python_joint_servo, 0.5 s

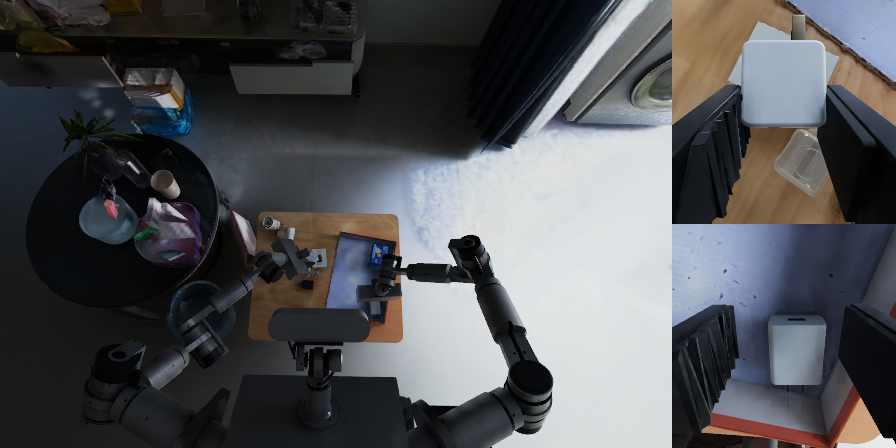R joints 14 69 -18 -59 69 50 73, 324 -175 65, 2 2 -100, 8 -100 -2, 52. L joints 9 89 -61 -45 -24 47 19, 462 71 82, 24 -44 -87, -87 -50 1, 35. Camera 63 -20 1529, 35 -1 -94, 2 -100 1
right.servo_j([0.250, 1.207, -0.318, -1.035, 1.212, 0.879, 1.273])
right.gripper.move(0.052)
left.servo_j([0.154, 1.555, -1.065, -0.789, -0.413, 0.826, 0.324])
left.gripper.move(0.035)

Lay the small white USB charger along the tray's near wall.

right.gripper.move(0.050)
left.servo_j([0.123, 1.564, -0.695, -0.700, -0.875, 0.755, 0.793])
left.gripper.move(0.000)
